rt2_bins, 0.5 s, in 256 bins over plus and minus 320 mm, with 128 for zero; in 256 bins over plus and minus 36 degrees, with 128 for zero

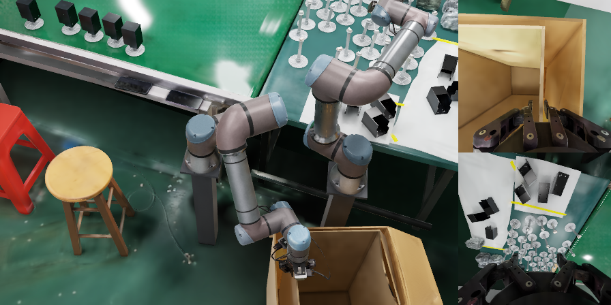R 540 -362 429, 49 -1 -87, 1 100 -1, 88. L -404 -141 -76, 3 -8 -100, -20 98 -8, 29. Camera -1241 -22 1756, 59 10 -80, 17 -99 0

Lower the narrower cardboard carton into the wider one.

0 128 128 128 128 128 128 0 128 128 153 128 128 128 170
